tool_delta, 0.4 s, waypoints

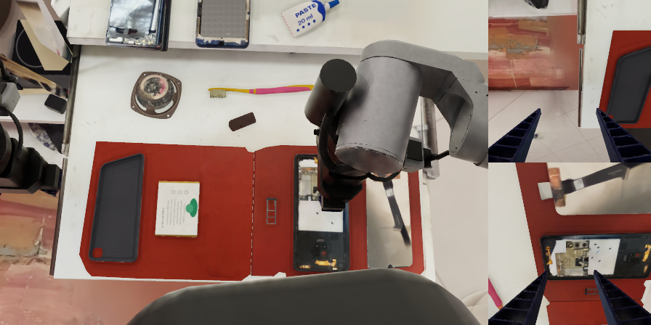R 118 787 195, 1 100 0, -4 0 -100, 65. L -310 756 167, 0 100 0, 100 0 -3, 78. Camera 833, 0 96 26, 100 0 0

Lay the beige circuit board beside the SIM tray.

R498503530500500499499 L500500500500500500501
